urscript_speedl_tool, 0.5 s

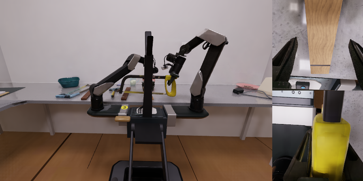R 237 229 874, -38 92 -1, 1 1 100, 25. L 109 344 1068, 5 100 -5, 99 -5 9, 71. Camera 389, 0 31 95, 100 0 0

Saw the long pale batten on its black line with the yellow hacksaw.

speedl(in_tool([0.000, 0.000, 0.000, 0.00, 0.00, 0.00]), a=5) # right
rq_move(255) # right
speedl(in_tool([0.001, -0.001, 0.025, 0.02, -0.02, 0.01]), a=5) # left
rq_move(50) # left
